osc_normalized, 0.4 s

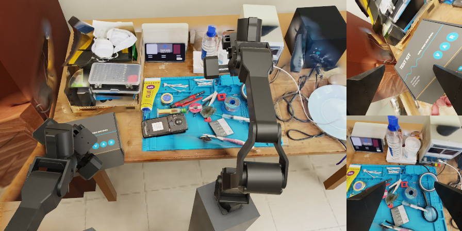R 311 -365 206, 59 -23 -77, -30 -95 5, 86. L 281 137 137, 78 -12 -61, -59 -45 -67, 86. Camera -179 10 859, 51 -19 -84, -36 -93 0

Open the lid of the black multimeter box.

[0.000, 0.000, 0.000, 0.000, 0.000, 0.000, -1.00, -0.230, -0.068, -0.329, 0.449, -0.112, -0.431, -1.00]
